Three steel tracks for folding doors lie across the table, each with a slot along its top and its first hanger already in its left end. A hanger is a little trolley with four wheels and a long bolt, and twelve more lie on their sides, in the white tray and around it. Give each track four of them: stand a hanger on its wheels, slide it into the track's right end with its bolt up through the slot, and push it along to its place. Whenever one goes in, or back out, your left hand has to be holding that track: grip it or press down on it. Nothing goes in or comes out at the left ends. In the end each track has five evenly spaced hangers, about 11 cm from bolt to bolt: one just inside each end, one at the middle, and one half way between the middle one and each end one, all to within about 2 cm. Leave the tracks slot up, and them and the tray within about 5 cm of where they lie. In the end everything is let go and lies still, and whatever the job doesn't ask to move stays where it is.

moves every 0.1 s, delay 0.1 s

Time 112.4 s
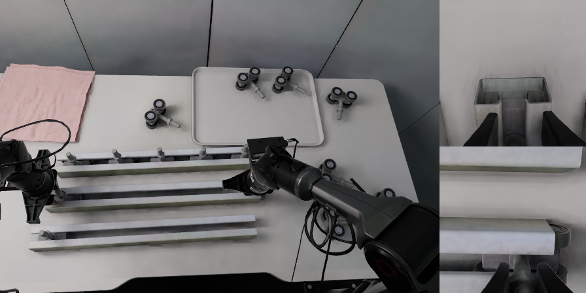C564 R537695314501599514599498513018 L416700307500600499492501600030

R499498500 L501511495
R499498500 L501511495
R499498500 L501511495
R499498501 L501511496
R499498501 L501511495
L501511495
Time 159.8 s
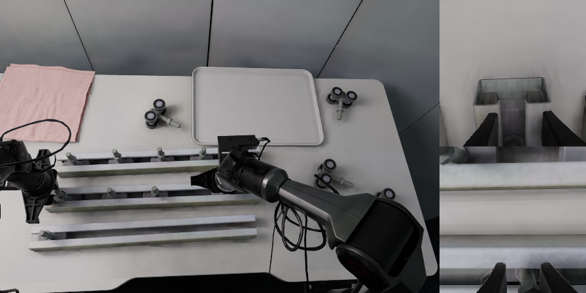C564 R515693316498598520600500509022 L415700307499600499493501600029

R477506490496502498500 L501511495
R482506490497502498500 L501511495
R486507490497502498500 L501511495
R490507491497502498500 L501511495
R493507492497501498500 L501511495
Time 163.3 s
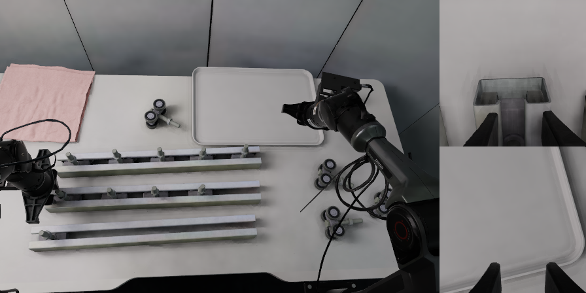C564 R574676358508590544598501481029 L415700307499600499493501600029

R536515523502503499500 L501511495497499499500
R536515523502503499500 L501511495
R537515521502503499500 L501511495
R538516519502504500500 L501511495
R525513511 L501511495
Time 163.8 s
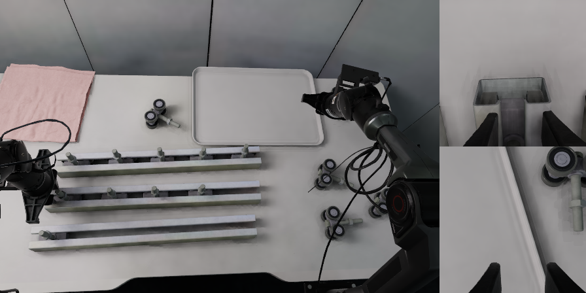C564 R589680369512587548597500477029 L415700307499600499493501600029

R523512508501502500500 L501511495
R522512508501502500500 L501511495
R524512508 L501511495
R517511504500502501500 L501511495
R514510502 L501511495
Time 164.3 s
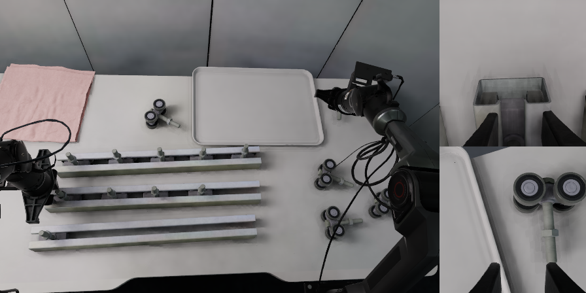C564 R598683373514585551597500474029 L415700307499600499493501600029

R512510502500502501500 L501511495497500499500
R513510502 L501511495
R512510501 L501511495
R511509500499501500500 L501511495497499500500
R510509500 L501511495497499500500
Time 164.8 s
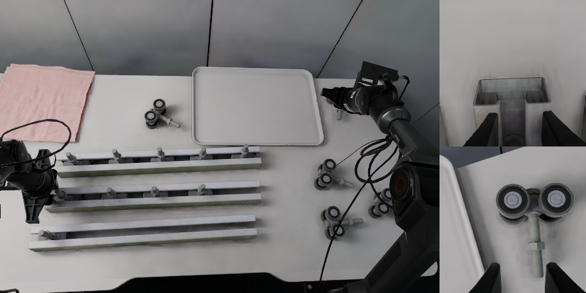C564 R602684375515584552596500473029 L415700307499600499494501600029

R508508500500502500500 L501511495497499499500
R508508499 L502511495497499499500
R508508499 L502511495
R507509497 L501511495
R505508497 L501511495
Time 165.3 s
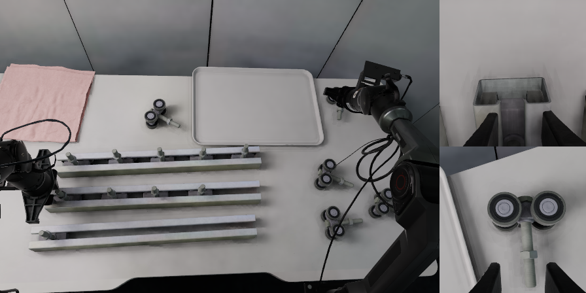C564 R604684376516584553596500472029 L415700307499600499494501600029

R503507497 L501511495
R502507497 L501511495
R502508496 L501511495497499499500
R502508496 L501511495
R502507496 L501511495
R501506496 L501511495497499500500
R500504497 L501511495
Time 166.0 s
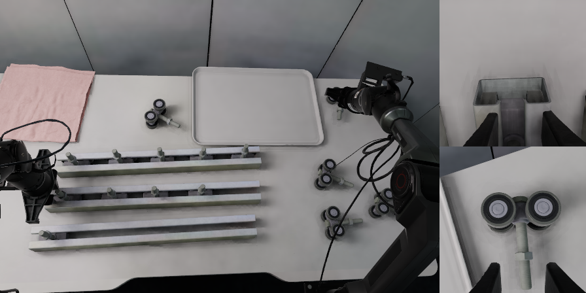C564 R605685376516584552596500471029 L415700307499600499494501600029

R499503498 L501511495497500499500
R499502499 L502511495497499499500
L502511495497499499500
L501511495497499499500
L501511495
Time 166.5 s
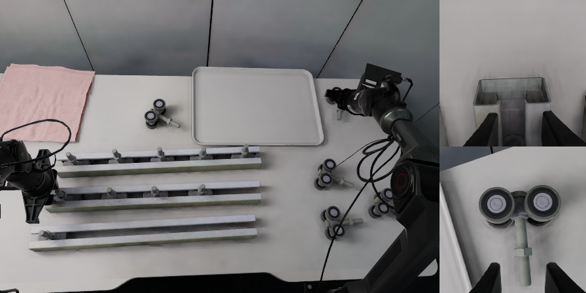C564 R605686376516584551596500471029 L415700307499600499494501600029

L501511495
R501509504 L501511495
R503517507500498500500 L501511495497499500500
R505528511 L501511495
R507534515500497500500 L501511495497499499500
R507533516 L501511495
R506531516 L502511495
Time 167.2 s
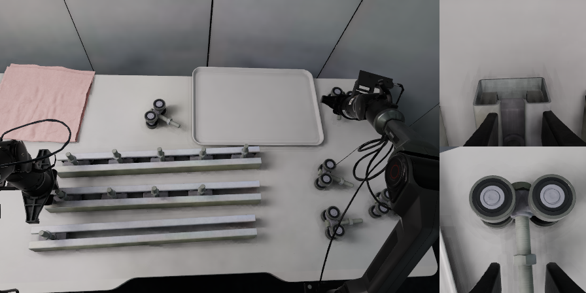C564 R606699378514586550597500474029 L415700307499600499494501600029

R505524513 L501511495
R504517511 L501511495
R503506508502500499470 L501511495
R503499507502500499470 L501511495
R503496505502500500484 L501511495497499500500
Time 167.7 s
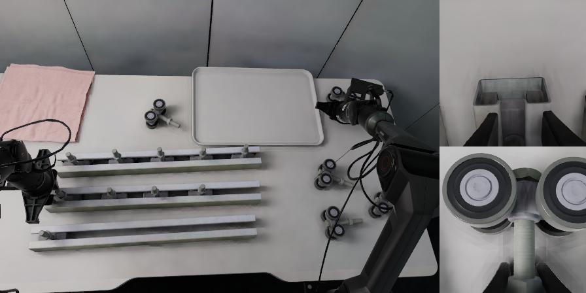C564 R607708381513586550597500475017 L415700307499600499494501600029

R503495505502500500484 L501511495497499500500
R503495505502500500484 L501511495
R502487504 L501511495497499499500
R502479503 L501511495497499499500
R495473495499500500490 L502511495497499499500
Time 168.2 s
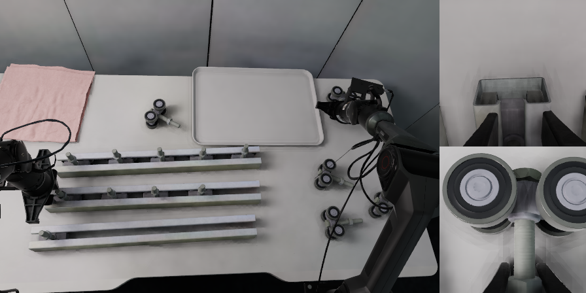C564 R607708381513586550597500475017 L415700307499600499494501600029

R489466487496500501490 L501511495497499499500
R481465480495499502490 L501511495
R475465477495498502490 L501511495
R471469474494497503490 L501511495
R470472472493497503490 L501511495
